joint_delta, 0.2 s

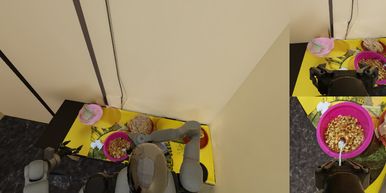R joints 7 71 -63 119 146 -31 68, 262 118 133, 2 34 -94, 67 -70 -24, 8. L joints 143 -53 -113 -121 -53 36 51, 294 470 289, 74 -29 -60, -34 -94 3, 102. Camera -116 23 1304, 63 -4 -77, -3 -100 2

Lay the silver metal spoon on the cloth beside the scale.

R632461412527492395406492
